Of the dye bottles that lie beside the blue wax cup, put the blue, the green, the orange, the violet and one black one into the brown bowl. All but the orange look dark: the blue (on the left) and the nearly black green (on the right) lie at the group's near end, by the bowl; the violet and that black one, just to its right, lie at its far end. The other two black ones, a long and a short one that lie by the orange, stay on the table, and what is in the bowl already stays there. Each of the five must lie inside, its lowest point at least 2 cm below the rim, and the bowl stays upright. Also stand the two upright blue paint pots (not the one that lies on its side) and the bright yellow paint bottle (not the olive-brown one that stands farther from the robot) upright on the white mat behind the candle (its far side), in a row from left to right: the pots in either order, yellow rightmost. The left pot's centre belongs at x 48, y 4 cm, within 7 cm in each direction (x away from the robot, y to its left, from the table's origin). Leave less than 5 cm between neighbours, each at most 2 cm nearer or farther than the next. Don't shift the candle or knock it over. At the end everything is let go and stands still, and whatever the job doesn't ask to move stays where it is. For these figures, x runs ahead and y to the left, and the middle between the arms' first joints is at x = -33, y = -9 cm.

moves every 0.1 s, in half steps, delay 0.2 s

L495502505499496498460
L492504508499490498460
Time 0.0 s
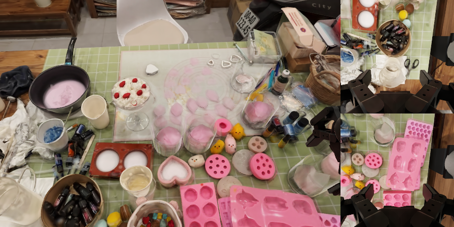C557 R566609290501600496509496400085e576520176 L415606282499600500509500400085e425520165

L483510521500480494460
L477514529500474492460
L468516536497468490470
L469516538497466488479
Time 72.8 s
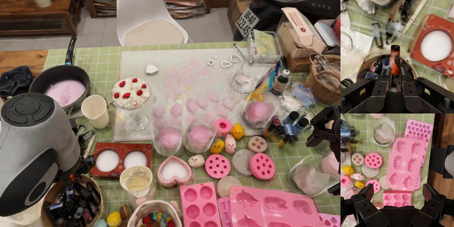C557 R566609290501600496509496400085e576520176 L431656297485599496591515539015e425515216

L508514483496498499490
L506522486496498501490
L508526483
L507512494498498501490
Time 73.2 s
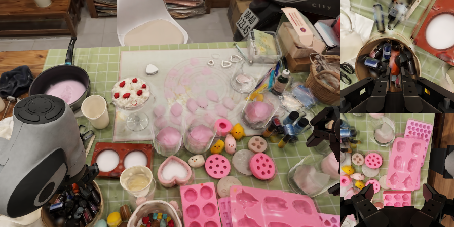C557 R566609290501600496509496400085e576520176 L433659292485598489589518541015e426515216

L501508498
L499512498
L499516498
L498514501
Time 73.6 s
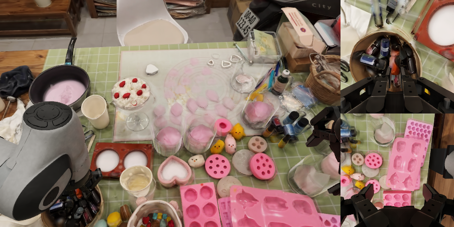C557 R566609290501600496509496400085e576520176 L435662290485598488589519542015e425515220

L498510501
L498510501
L498510501
L498504501500500500514
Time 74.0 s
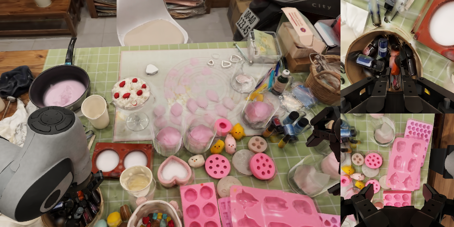C557 R566609290501600496509496400085e576520176 L435665290485598488589518542015e425516222

L498500501500500500509
L499496502500500500509
hold
hold
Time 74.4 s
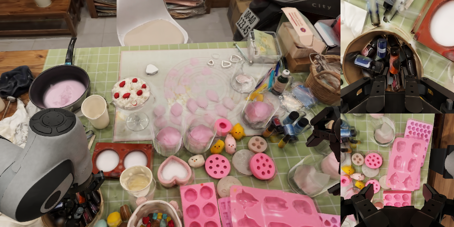C557 R566609290501600496509496400085e576520176 L435666290486598488589518542023e424517224

hold
hold
hold
hold
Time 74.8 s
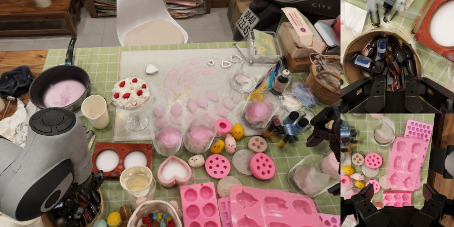C557 R566609290501600496509496400085e576520176 L434666290486598487589518542023e424517224

hold
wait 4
R504504507500502500463 L500492500
R508508512501504502463 L500482500
R517516531503508503466 L499460498
